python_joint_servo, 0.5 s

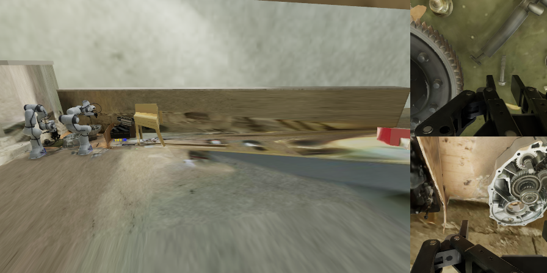R joints -3 -63 -8 -160 -4 127 -8, 352 -363 418, 51 -1 -86, 1 100 -1, 88. L joints -26 11 21 -149 -12 159 135, 432 284 47, -2 0 -100, 77 -64 -1, 26. Camera -2819 -1555 1229, 92 -17 -36, -19 -98 0
right.servo_j([-0.050, -1.108, -0.143, -2.787, -0.065, 2.217, -0.139])
right.gripper.move(0.088)
left.servo_j([-0.448, 0.189, 0.364, -2.607, -0.216, 2.767, 2.360])
left.gripper.move(0.026)

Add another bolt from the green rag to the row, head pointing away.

left.servo_j([-0.446, 0.249, 0.356, -2.573, -0.236, 2.782, 2.373])
